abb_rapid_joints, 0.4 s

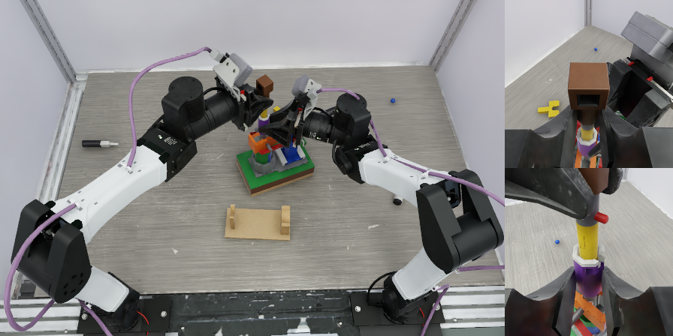R joints 23 91 52 38 -47 -1, 361 -22 233, 36 93 -2, 93 -36 -1, 24. L joints -35 85 68 15 20 1, 363 -18 322, 57 -82 -4, -82 -57 0, 20. Camera -182 16 959, 51 -1 -86, -3 -100 -1
T_ROB_R: MoveAbsJ [22.5,91.1,51.6,37.7,-46.5,-0.8], vmax, fine, tool0;
T_ROB_R: g_MoveTo 24.0;
T_ROB_L: MoveAbsJ [-35.3,85.0,67.8,15.2,20.2,1.4], vmax, fine, tool0;
T_ROB_L: g_MoveTo 20.0;

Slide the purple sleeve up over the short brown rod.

T_ROB_R: MoveAbsJ [22.5,89.4,52.8,39.5,-46.4,0.6], vmax, fine, tool0;
T_ROB_R: g_MoveTo 18.0;
T_ROB_L: MoveAbsJ [-35.3,85.1,67.7,15.2,20.2,1.4], vmax, fine, tool0;
T_ROB_L: g_MoveTo 7.2;
